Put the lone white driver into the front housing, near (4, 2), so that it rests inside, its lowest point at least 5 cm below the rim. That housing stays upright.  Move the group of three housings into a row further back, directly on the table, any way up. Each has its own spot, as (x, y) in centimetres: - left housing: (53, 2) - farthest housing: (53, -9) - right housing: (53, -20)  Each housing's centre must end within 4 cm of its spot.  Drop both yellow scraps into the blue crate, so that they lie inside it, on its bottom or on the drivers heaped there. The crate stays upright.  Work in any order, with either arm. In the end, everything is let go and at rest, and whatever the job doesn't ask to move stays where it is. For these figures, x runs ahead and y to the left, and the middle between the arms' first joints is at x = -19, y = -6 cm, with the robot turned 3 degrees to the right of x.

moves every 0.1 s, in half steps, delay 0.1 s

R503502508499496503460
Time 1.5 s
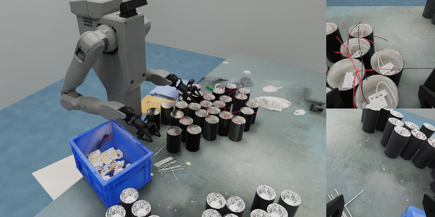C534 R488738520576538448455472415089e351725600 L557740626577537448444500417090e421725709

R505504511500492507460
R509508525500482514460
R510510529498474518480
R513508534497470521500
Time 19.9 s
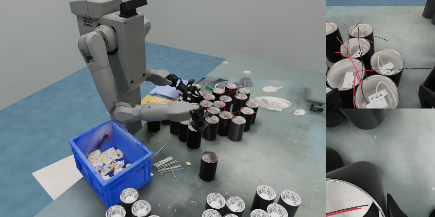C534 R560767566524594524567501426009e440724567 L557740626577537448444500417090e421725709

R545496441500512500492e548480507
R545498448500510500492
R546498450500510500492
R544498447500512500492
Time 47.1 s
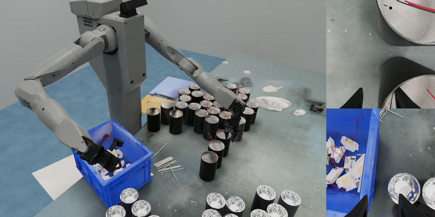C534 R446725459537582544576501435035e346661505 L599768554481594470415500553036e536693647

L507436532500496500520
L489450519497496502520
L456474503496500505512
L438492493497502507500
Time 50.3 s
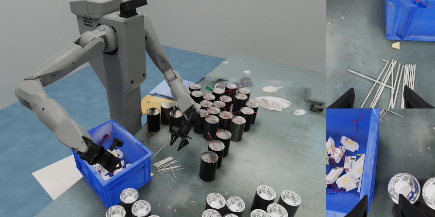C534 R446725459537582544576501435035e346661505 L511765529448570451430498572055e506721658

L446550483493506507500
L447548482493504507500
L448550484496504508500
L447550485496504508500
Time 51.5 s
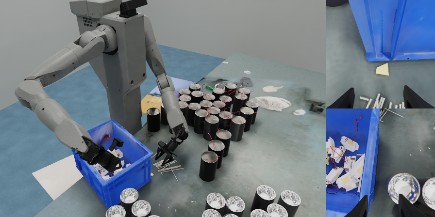C534 R446725459537582544576501435035e346661505 L490787522438559449436499577055e493725649

L486512497498502501500
L488510496
L489512498498500501500
L491510497
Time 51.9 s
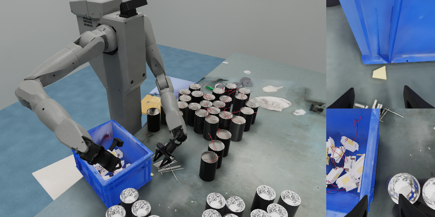C534 R446725459537582544576501435035e346661505 L488789521437558449437500577055e492725648

L493506497
L497504499
hold
hold
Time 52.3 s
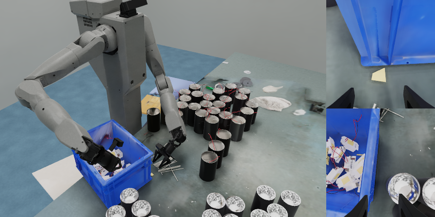C534 R446725459537582544576501435035e346661505 L487789520437558448436500577055e491725647

hold
L494508494
L488516489
L477530479
L468536471
L468540471
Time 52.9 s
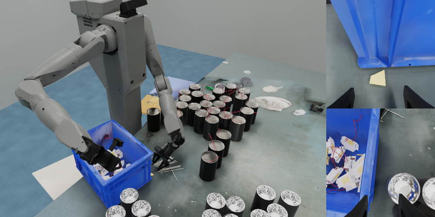C534 R446725459537582544576501435035e346661505 L483796518437558448436499577055e488724643

L473536470
L483524478e500480460
L491516487e506484472
L502506492
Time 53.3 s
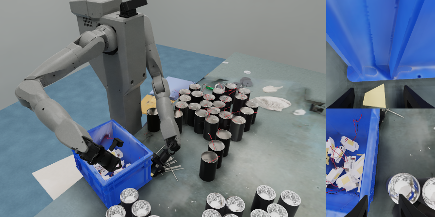C534 R446725459537582544576501435035e346661505 L477802515436558449437499578055e486721636

L511508495
L503510498
L503514498
L504512499500500500460
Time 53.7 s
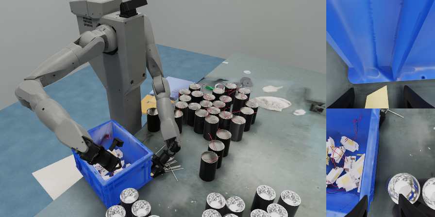C534 R446725459537582544576501435035e346661505 L479803513436557448437500578055e486720633

L506508501502500499460
L500508507503500501460
L499508510504500499479
L499512510504500499487
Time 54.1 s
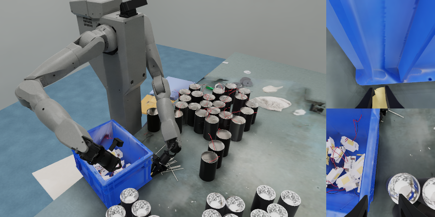C534 R446725459537582544576501435035e346661505 L479802512436556447437501577011e486719632

L499512510504500499491
L498512508504500499491
L499512510504500499491
L506500516
L513488520
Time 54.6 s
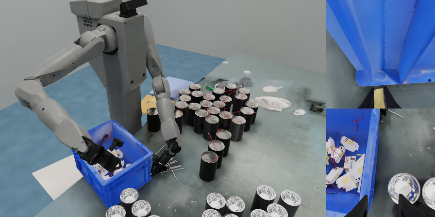C534 R446725459537582544576501435035e346661505 L479802512436556447437501577010e487720634

L521474524e536514551
L531464525e543512553
L539460522
L542458513
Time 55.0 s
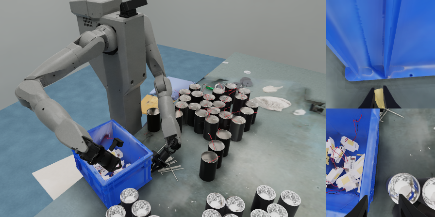C534 R446725459537582544576501435035e346661505 L481797517436557449437500578010e491722640

L522474507
L508488502
L504494499
L503494498
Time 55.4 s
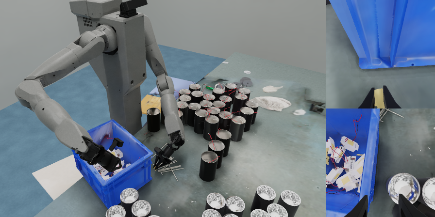C534 R446725459537582544576501435035e346661505 L485794518437558448437501578010e494722644

L503494498
L502494496
L503496498
hold
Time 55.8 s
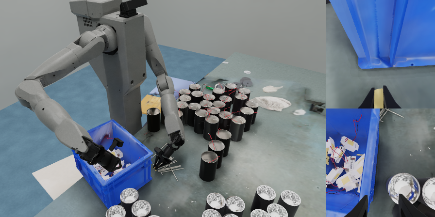C534 R446725459537582544576501435035e346661505 L485794518437558448437500577010e494722644

hold
hold
hold
hold
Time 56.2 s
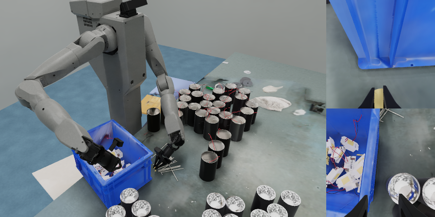C534 R446725459537582544576501435035e346661505 L484794518437558448437500577010e494723644

L500484500
L500470500
L499438498
L505420504
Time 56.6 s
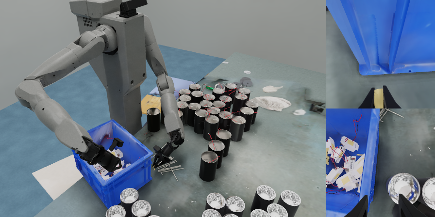C534 R446725459537582544576501435035e346661505 L483788517436558449437499578010e495723646

L508402504
L508400504
L505400504
L504396502
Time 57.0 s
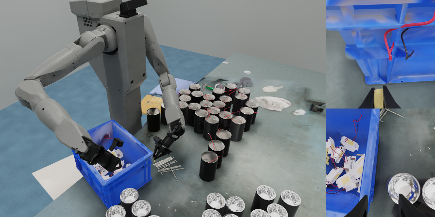C534 R446725459537582544576501435035e346661505 L483768518436558449437499578010e499723651

L500398500
L499398498
L474414493
L452426489
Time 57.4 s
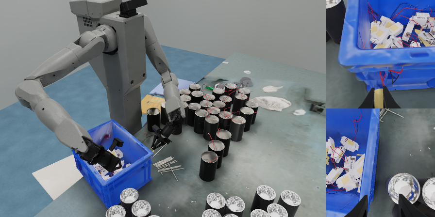C534 R446725459537582544576501435035e346661505 L482749517437558448436499577009e502722653

L435448485
L424464483
L437478484
L438488486
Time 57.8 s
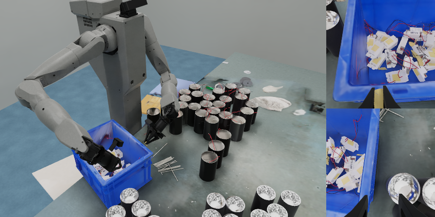C534 R446725459537582544576501435035e346661505 L470741515436557449437499578009e499723651

L437496484
L431500483
L430500484
L448500487
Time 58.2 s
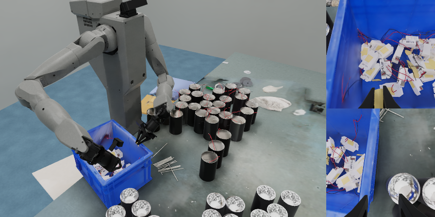C534 R446725459537582544576501435035e346661505 L458740513436557449437499578009e494724648

L465500490
L473502492
L476504492
L473500492
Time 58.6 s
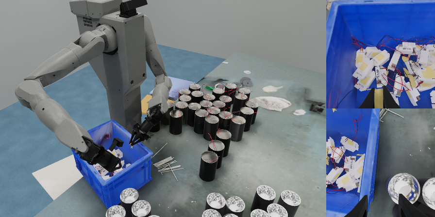C534 R446725459537582544576501435035e346661505 L452740511436557449437499578009e491725647

L476500492
L483502492e504496495
L485504496e509496496
L486504497
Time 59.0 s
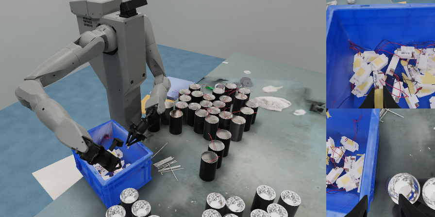C534 R446725459537582544576501435035e346661505 L446741511435557449438499578009e489725646

L494500494
L498498494499498498540
L499500496499498498540
L501500494499500498540
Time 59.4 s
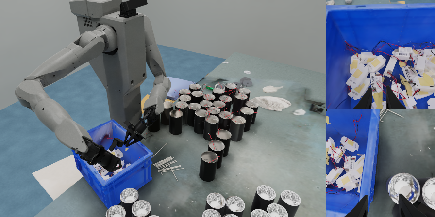C534 R446725459537582544576501435035e346661505 L446741511436558449437499578037e490725646

L501500497500500500520
L501498497498500501506
L501500497
hold
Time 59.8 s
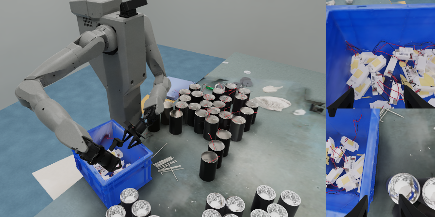C534 R446725459537582544576501435035e346661505 L446741510436558449437499578056e490724645

hold
hold
hold
hold
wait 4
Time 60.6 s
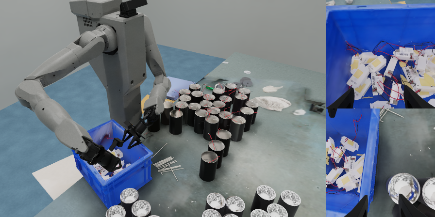C534 R446725459537582544576501435035e346661505 L446741510436557449437499578056e490724645

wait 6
L500496507499504496511
L501492516497508492511
L504486538493518483507
L508484555492526477500
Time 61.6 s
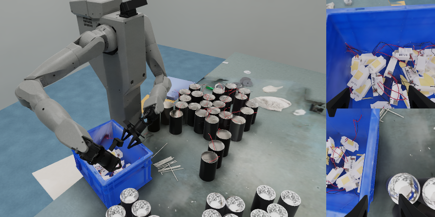C534 R446725459537582544576501435035e346661505 L444739513436558451442504581066e493723646

L517486565490530473500
L520486566488530472500
L519490569488530472500
L515496569490530473500
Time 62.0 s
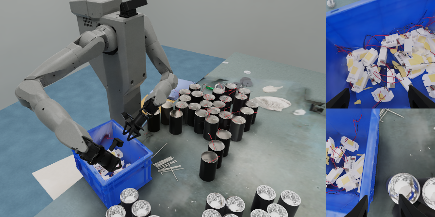C534 R446725459537582544576501435035e346661505 L446736525437566459462520590066e505720651

L512502572490530473500
L514504572491530472500
L514502572491530472500
L515500569488530472500
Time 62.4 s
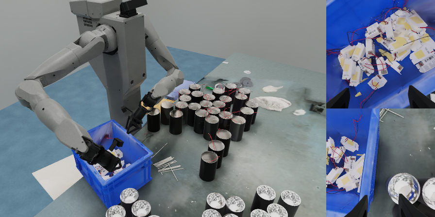C534 R446725459537582544576501435035e346661505 L446736539442574467487531594066e516715656

L515500569488530472500
L512502572490530473500
L513508566490530473500
L515514562490530473500
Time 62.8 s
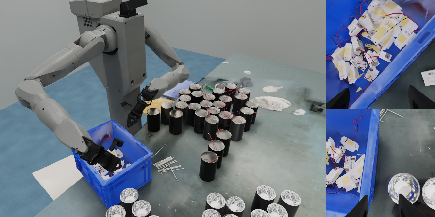C534 R446725459537582544576501435035e346661505 L447736551449582472513540591066e525710661

L513532552491530472500
L513544542491530472500
L509556532490530473500
L512560528490530473500
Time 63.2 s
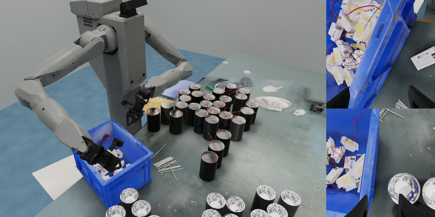C534 R446725459537582544576501435035e346661505 L448745560460588476540541582066e530706663

L510562527490530473500
L509560525490530473500e494510513
L511560524490530473500e484520520
L504564528491528475500
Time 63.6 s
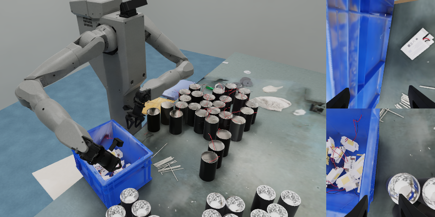C534 R446725459537582544576501435035e346661505 L450755563472592474564538566066e531705664

L500572536493530476500
L504568531492530474500e477526530
L511562524490528473500e468536538
L505564526489528476500
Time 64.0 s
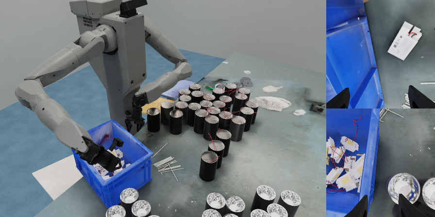C534 R446725459537582544576501435035e346661505 L451767566484594471583529548066e528709667

L494574545494530477500
L502560532496526479500e474526537
L512536511493516483500e464534543
L509532511494512487500e462534544
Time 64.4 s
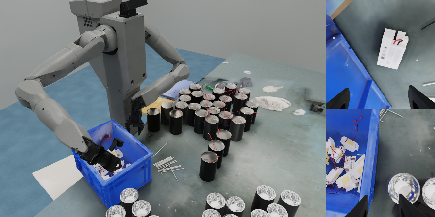C534 R446725459537582544576501435035e346661505 L452777570493594467593517531066e524713672

L493544533501514490500
L493538529500512493500
L503524512497508492500e472522533
L512514504497506492500e463526542
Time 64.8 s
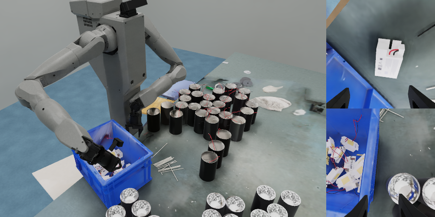C534 R446725459537582544576501435035e346661505 L450783575496594467597512521066e518717677

L505516511499502496500
L488528529502506496500
L493522519499508496500e472518530
L507516507498506494500e469518533
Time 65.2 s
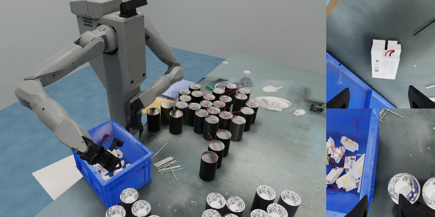C534 R446725459537582544576501435035e346661505 L450786576498594465598508517066e514720682

L506514508
L490516521
L498506511
L502502506
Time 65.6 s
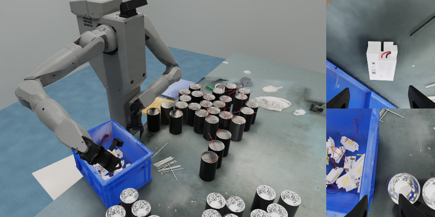C534 R446725459537582544576501435035e346661505 L450787576499594465598507517066e511722684

L503502505
L503502505
L502502503
hold
hold
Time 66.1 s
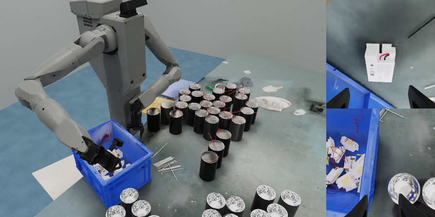C534 R446725459537582544576501435035e346661505 L451788576500594465598507517066e511722685

hold
L499510498500502500510
L499518498499500498510
L501536494499500498506e476514507
L499548491e466518506
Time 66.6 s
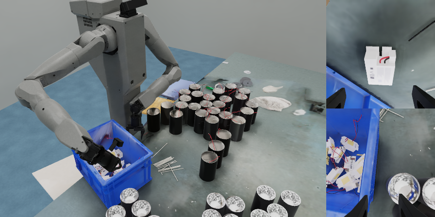C534 R446725459537582544576501435035e346661505 L452791576500594465598506516075e510723685

L492556496
L487552494
L491534489
L496520486e471514503
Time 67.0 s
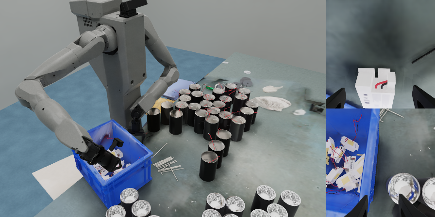C534 R446725459537582544576501435035e346661505 L452801576499594467599506516075e506725686

L497510488e469514508
L489510498
L486508504501500502460
L493502497500500500460
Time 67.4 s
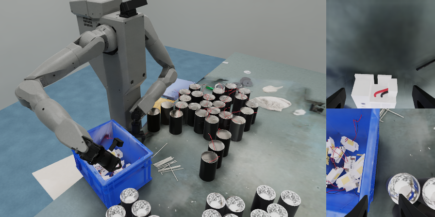C534 R446725459537582544576501435035e346661505 L451803575500594465598507517062e503726686

L497498495500500500460
L498498494500500500460
L498498494500500500460
L497498495500500500460
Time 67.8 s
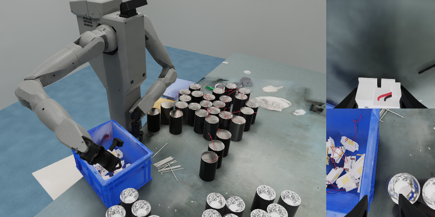C534 R446725459537582544576501435035e346661505 L451803575500594465598507517045e503726686

L497478499
L496460505
L498446508
L501448512
